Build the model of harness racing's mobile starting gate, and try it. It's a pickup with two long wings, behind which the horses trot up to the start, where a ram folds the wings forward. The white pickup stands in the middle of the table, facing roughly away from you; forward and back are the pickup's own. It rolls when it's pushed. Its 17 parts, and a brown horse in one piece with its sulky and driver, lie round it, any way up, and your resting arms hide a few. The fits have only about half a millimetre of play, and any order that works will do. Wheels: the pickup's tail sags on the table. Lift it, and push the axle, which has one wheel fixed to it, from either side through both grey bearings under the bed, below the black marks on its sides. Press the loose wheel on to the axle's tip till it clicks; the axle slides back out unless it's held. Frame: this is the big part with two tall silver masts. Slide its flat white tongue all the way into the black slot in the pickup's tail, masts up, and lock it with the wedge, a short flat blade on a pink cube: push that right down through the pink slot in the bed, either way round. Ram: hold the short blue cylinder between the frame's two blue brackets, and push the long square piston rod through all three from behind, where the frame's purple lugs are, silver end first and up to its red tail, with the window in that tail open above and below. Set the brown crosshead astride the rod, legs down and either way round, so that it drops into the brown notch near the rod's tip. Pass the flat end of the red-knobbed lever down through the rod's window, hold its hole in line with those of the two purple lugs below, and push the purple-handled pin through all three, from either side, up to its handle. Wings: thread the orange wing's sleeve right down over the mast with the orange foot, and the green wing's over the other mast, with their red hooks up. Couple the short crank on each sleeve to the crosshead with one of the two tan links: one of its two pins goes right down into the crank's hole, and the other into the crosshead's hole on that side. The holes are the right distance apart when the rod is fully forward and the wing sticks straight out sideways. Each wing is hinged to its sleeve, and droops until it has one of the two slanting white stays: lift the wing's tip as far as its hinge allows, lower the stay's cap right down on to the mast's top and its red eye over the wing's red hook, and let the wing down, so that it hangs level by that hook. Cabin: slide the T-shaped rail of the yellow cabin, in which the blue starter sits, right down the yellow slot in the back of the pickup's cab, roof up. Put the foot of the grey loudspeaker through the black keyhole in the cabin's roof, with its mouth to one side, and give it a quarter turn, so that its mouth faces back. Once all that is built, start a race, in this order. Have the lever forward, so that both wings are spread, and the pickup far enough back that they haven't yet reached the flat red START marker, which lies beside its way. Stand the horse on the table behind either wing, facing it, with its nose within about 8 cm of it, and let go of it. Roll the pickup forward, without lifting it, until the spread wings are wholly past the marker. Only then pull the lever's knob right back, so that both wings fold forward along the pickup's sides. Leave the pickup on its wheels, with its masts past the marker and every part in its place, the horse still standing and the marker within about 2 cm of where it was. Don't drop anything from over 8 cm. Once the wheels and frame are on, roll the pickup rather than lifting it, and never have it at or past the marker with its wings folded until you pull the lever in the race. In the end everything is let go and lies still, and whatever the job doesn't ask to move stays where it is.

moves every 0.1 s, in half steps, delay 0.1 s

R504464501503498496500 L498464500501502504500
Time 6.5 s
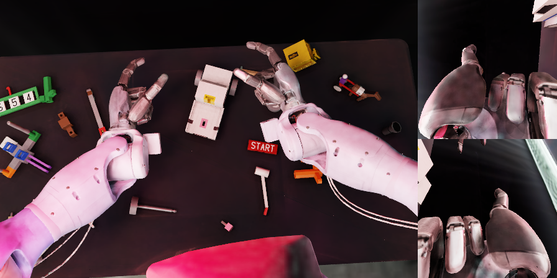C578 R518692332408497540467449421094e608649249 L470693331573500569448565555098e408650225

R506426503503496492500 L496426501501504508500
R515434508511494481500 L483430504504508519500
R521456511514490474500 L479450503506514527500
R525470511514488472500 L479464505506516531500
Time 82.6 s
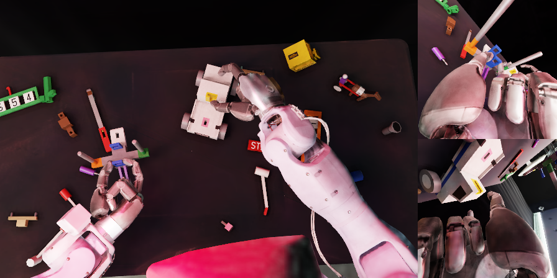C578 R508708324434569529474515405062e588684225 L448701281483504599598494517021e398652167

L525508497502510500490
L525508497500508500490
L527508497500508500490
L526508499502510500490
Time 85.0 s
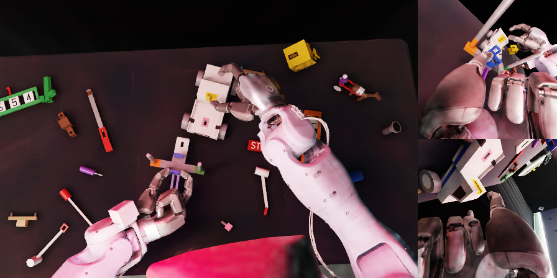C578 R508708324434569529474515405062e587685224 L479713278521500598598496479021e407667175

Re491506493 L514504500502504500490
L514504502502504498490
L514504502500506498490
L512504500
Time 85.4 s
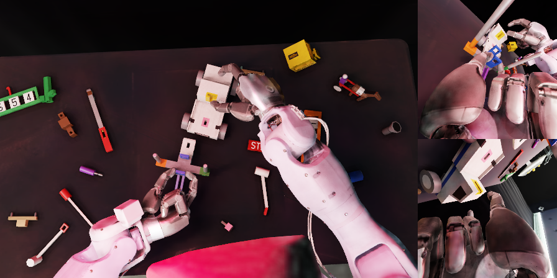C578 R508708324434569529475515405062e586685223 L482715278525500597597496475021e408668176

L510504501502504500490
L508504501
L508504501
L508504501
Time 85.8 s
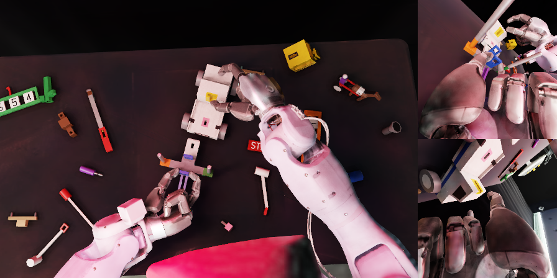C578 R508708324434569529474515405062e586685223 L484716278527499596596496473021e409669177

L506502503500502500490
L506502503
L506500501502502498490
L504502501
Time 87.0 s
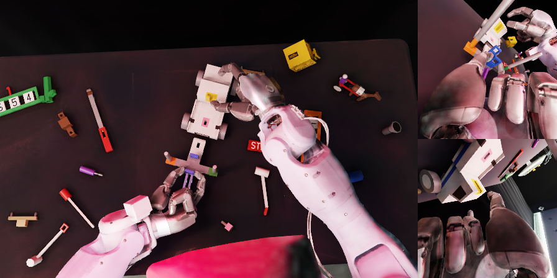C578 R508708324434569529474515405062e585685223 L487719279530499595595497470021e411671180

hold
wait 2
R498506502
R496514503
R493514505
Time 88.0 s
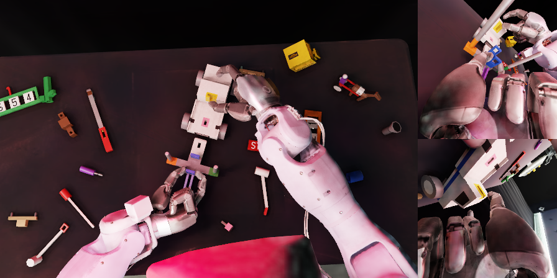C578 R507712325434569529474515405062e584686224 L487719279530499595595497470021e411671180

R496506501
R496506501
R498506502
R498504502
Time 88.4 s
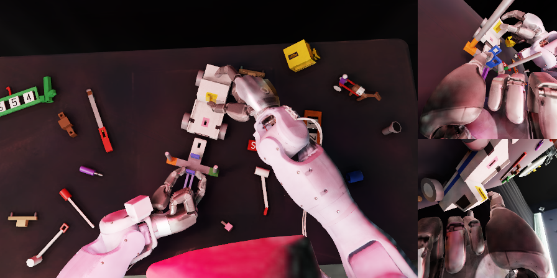C578 R507714325434569529474515405062e583686224 L487719279530499595595497470021e411671180

R497504504
R497506504
R496506501
R496506501
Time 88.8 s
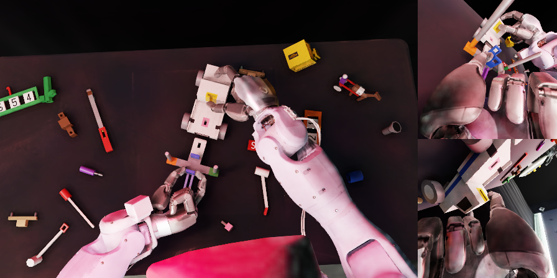C578 R506715325434569529474515405062e582686225 L487719279530499595595497470021e411671180

R498506502
R498504502
R498504502502500500490
R498504502502500500490
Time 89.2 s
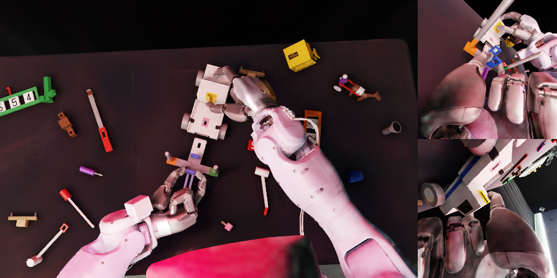C578 R506717326434569529474515405060e582686225 L487719279530499595595497470021e411671180

R498506502
R498502502
R498500502500500500460
R500500502500500500460
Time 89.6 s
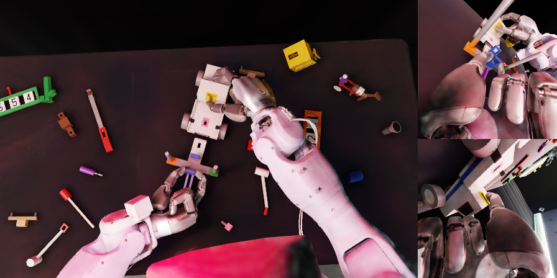C578 R505717326434569529474516405049e581686225 L487719279530499595595497470021e411671180

R500500500500500500460
R500500500500500500460
R500500500500500500460
hold
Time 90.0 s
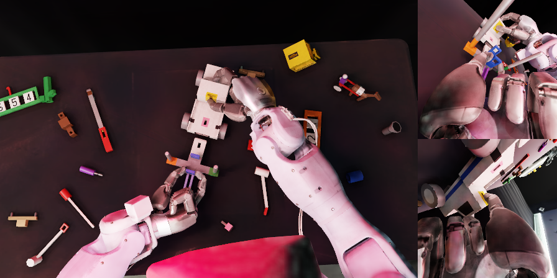C578 R505717326434569529475516405044e581686225 L487719279530499595595497470021e411671180

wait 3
L499500504
L501500506
L501500504
L501500504502502498490
L501500506
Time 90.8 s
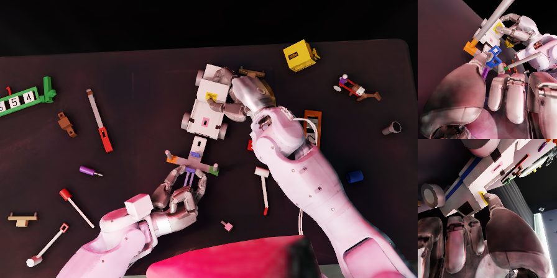C578 R505717326434569529475516405044e581686225 L487719280530498595595496470021e411672181

L501500504
L501500504
L501500504
L501500504
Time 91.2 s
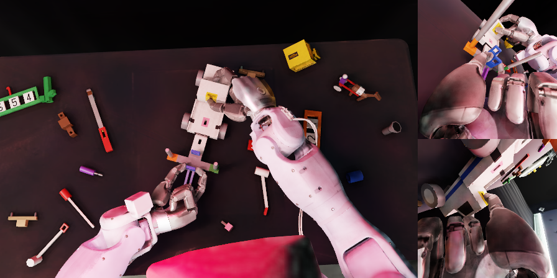C578 R505717326434569529475516405044e581686225 L488719281531497595595496469021e412672182

hold
L502502502
L501502504
L501500504
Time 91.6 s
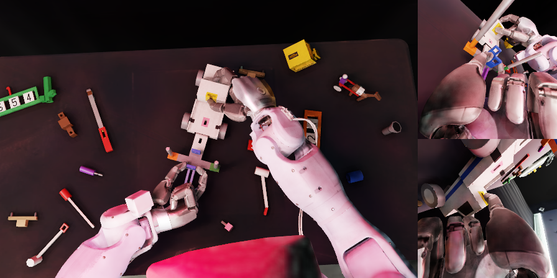C578 R505717326434569529474516405044e581686225 L488719282531497595595496469021e412673182

L501500504
L501500506
L501500506
L501500506e496498512
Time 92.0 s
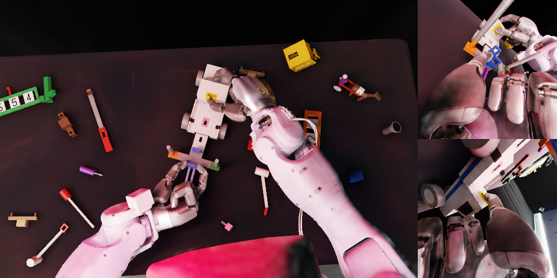C578 R505717326434569529474516405044e581686225 L488719283531497595595496469021e412673183

L503500506e496498512
L501500506
L501500506
L501500506
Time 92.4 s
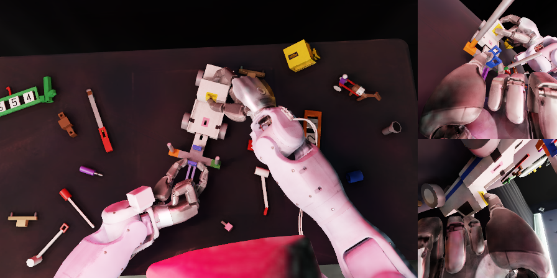C578 R505717326434569529474516405044e581686225 L488719284531497595595496469021e412673185

L503500506
L503500506
L501500506
L501500506
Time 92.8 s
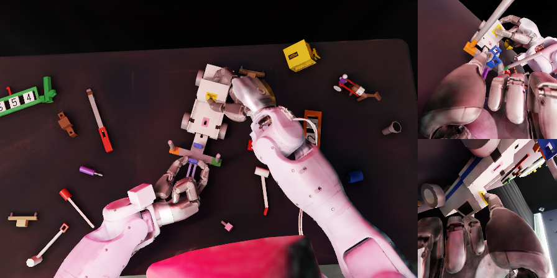C578 R505717326434569529474516405044e581686225 L489719285531497595595496469021e413673185

L503500506
L503500506
L501500508
L501500506
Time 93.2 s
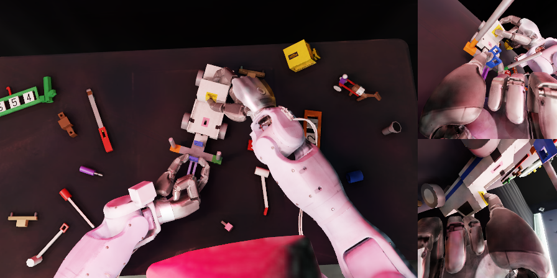C578 R505717326434569529475516405044e581686225 L489719287531497595595496469021e413674186

L501500506
L501500506
L503500506
L503500506
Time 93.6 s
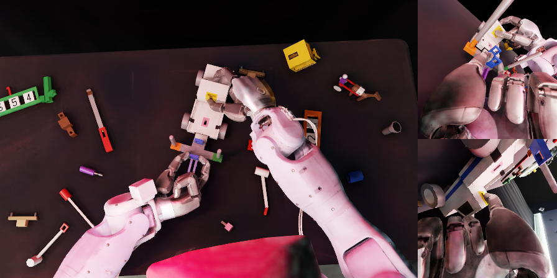C578 R505717326434569529475516405044e581686225 L490719288531497595595496469021e414674187

L501500506
L501500506
L503500506
L503500506e496496512
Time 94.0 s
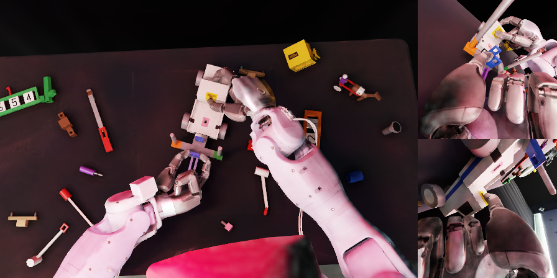C578 R505717326434569529475516405044e581686225 L490719290531497595595496469021e415675188

L501500506e496496512
L501500506
L501500506
L501500506
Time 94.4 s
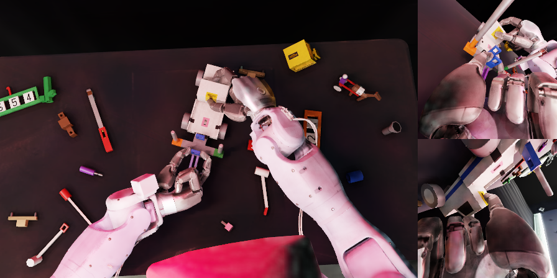C578 R505717326434569529475516405044e581686225 L490719291531497595595496469021e415675190

L503500506
L503500506
L501500506
L501500504
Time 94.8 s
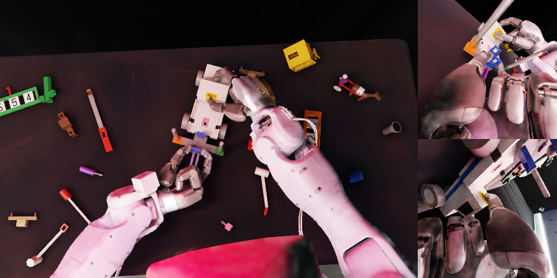C578 R505717326434569529475516405044e581686225 L491719292531497595595496469021e415675191

L501500504
hold
L501500504
hold
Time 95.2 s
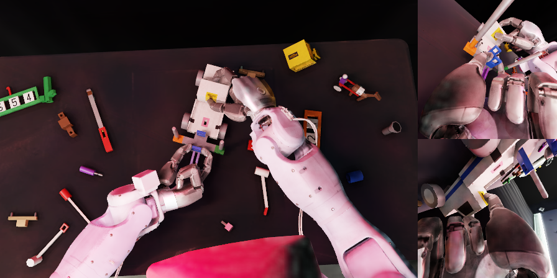C578 R505717326434569529474516405044e581686225 L491719293531497595595496469021e416675191

hold
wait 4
R500500500500500500515 L500500502500500500514
R500500500500500500515 L500500502500500500514
R498500500500500500515 L500500502500498500513
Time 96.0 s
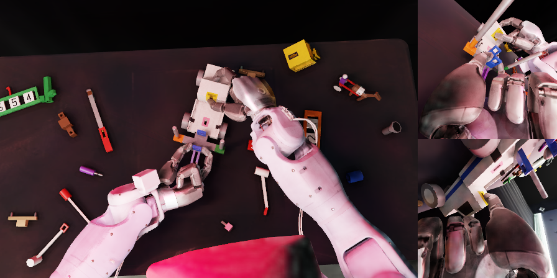C578 R505717326434569529474516405048e581686225 L491719293531497595595496469024e416675192

hold
hold
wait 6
R515464492 L493476475503504504500
R528426484 L489450448509506509500
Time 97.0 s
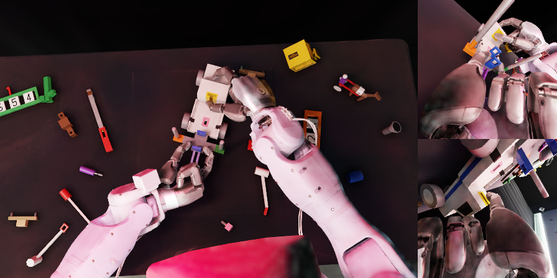C578 R505716326434569529474516405054e581686225 L491717293531497595595497469030e415675191

R521454491 L491468460515508520500
R504490497 L498492482521512527500
L503498492523514525500
L505502495523514525500
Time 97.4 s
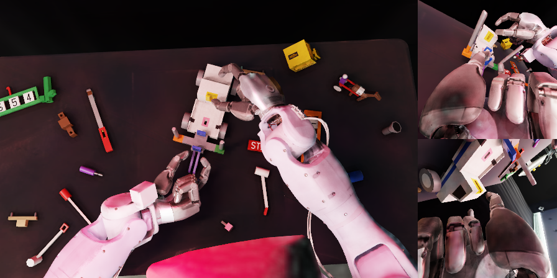C578 R509708324434569530474516405054e585685223 L490712286539490592592515463030e409670188

L505502495525514526500
L505500495525514526500
L505500495523512525500
L504500497525512526500
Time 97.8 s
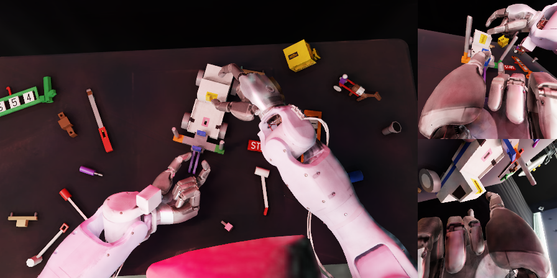C578 R508708324434569530474516405054e585685223 L491712285551483585582539459030e407668191

L505500495527514524500
L505500495525514524500
L505498495525514524500
L505498495527512524500
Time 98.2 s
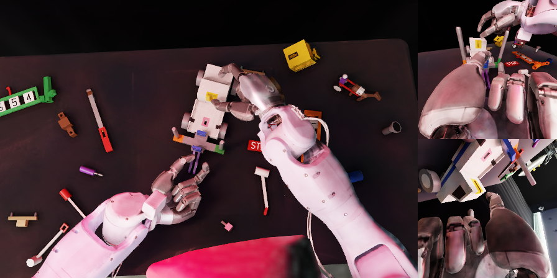C578 R508708324434569529474516405054e585685223 L493711284562478575569561461030e406666193

L505500495527512522500
L505498493527514522500
L503498492527514522500
L505500493527514522500
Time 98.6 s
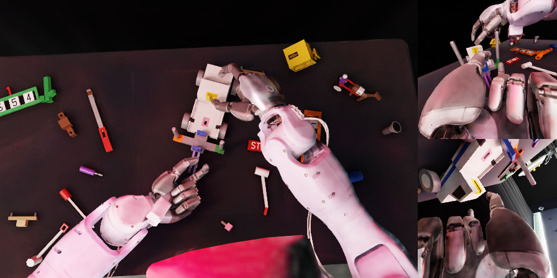C578 R508708324434569529474516405054e585685223 L494711283573475563553579469030e405665194

L505500493528514520500
L505500493528514520500
L505500493530514520500
L505498493530514520500
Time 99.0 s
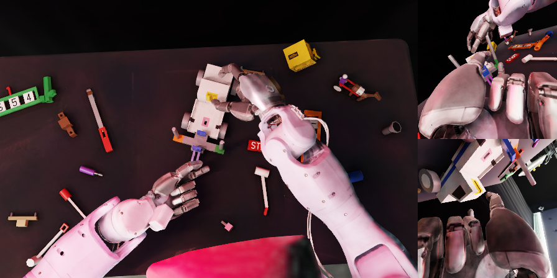C578 R508708324434569529474516405054e585685223 L496710281583475550537591483030e404663196

L503500490528516520500e492488515
L505500491528516518500
L505500493530516518500
L505500491530516518500
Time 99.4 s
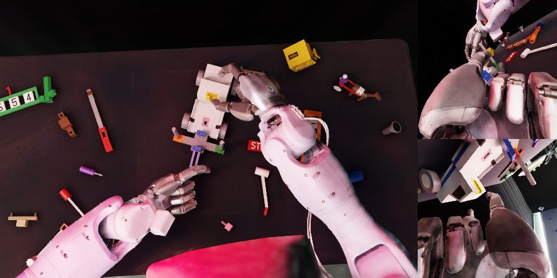C578 R508708324434569529474516405054e585685223 L497710278592479534523597500030e403661199

L504500488530516516500
L506500489528516516500
L506500489528516518500
L506498489530516518500
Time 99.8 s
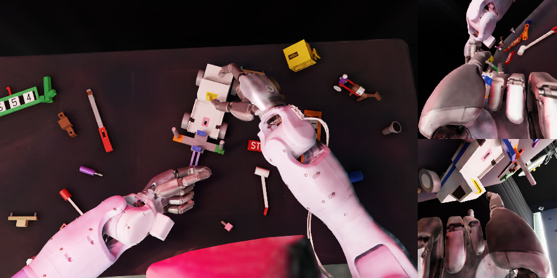C578 R508708324434569529474516405054e585685223 L499710276597485519511597520030e402660200

L506500489530518516500
L506500489528518514500
L506500487528518514500
L506500487528518516500
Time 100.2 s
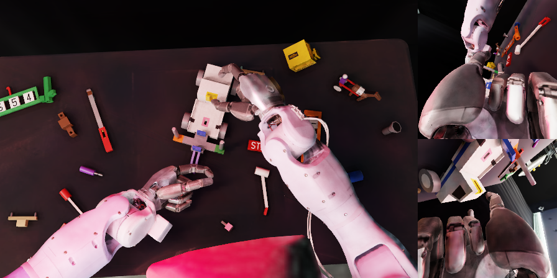C578 R508708324434569529474516405054e585685223 L501709272600494503504591540030e402659202

L504500486528518516500
L504500486530518514500
L506500485530520514500
Re493504495 L506500485528520516500
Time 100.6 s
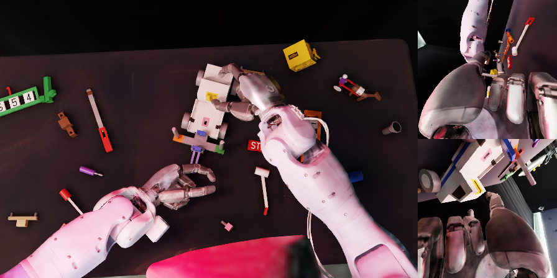C578 R508708324434569529474516405054e585685223 L502709269599507489501581559030e401657203

Re493504495 L506498485528520516500
L506500485528520514500
L506500485526520514500
L506500483526520514500
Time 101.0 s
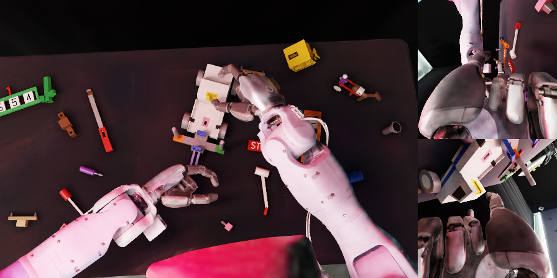C578 R508708324434569529474516405054e585686223 L504710265595521477503566575030e401656205

L506500483528522514500
L506502483528522514500
L506504483526522514500
L506506483526522514500
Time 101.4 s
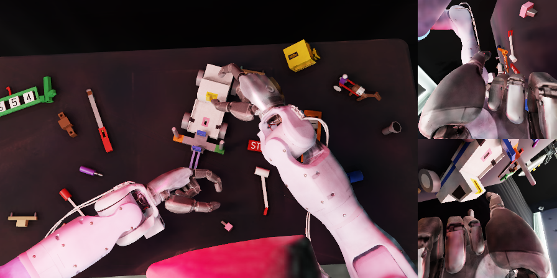C578 R508708324434569529474516405054e585686223 L505710260588537469510550586030e400654207

L506508483528522514500
L507510481526522514500
L507510481526522514500
L507510481526522514500e502488518
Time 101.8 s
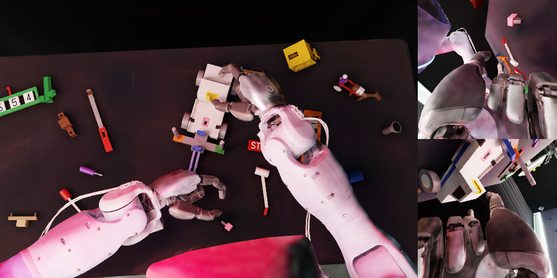C578 R508708324434569529474516405054e585686223 L507713256577552464521533592030e401653209

L506512483526522514500e501488520
L506512483526522514500
L506506489515514508500
L505506491513512508500
